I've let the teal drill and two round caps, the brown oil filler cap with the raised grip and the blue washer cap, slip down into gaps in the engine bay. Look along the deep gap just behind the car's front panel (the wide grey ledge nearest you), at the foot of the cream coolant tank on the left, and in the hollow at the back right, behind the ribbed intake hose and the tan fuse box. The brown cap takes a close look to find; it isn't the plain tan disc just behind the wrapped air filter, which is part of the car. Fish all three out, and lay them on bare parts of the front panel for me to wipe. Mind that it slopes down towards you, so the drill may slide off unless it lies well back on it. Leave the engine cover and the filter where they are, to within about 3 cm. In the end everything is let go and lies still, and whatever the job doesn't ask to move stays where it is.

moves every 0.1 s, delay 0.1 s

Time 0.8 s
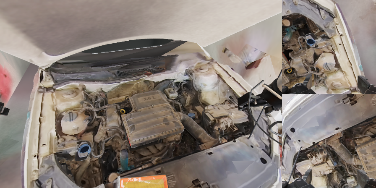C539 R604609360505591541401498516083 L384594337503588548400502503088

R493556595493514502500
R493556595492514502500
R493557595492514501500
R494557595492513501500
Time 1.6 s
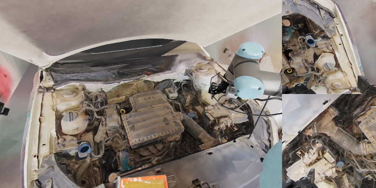C539 R602636405510596527408499539077 L384594337503588548400502503088

R494558594492514502500
R494558594492514502500
R494559593492514502500
R494560593492513502500
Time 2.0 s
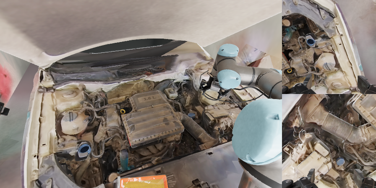C539 R601649428511598519413500549077 L384594337503588548400502503088

R494564589493513502500
R495568586493512502500
R497576578493511501500
R499583571494510501500
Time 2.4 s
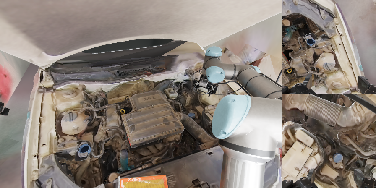C539 R600664450511599512419502558077 L384594337503588548400502503088

R501591560495509501500
R503597551496507501500
R505601539497505501500
R507603529498504501500
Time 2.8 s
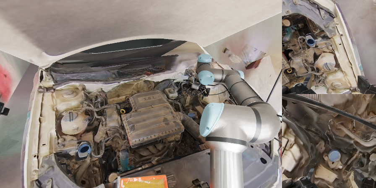C539 R601686465511599507423504564077 L384594337503588548400502503088

R507595520
R507586513
R507569508
R506554505
